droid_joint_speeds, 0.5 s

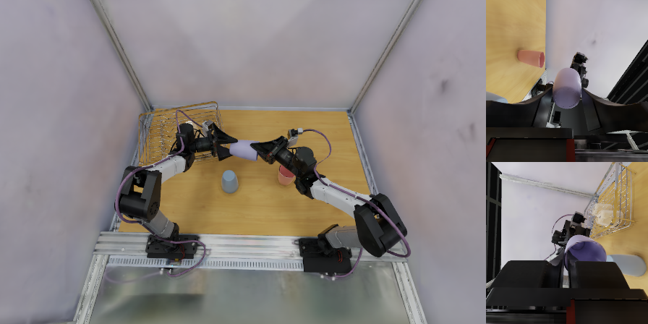R joints 33 76 37 43 -15 83, 307 -15 276, 67 74 5, 15 -6 -99, 5. L joints -12 91 48 32 61 -90, 329 65 236, 28 -95 -9, 19 -4 98, 62. Camera -170 16 945, 52 1 -86, 3 -100 0

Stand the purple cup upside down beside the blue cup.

[0.01, -0.01, -0.01, 0.03, 0.02, 0.01, 0.60, 0.00, 0.01, 0.01, 0.00, 0.01, 0.01, 0.75]
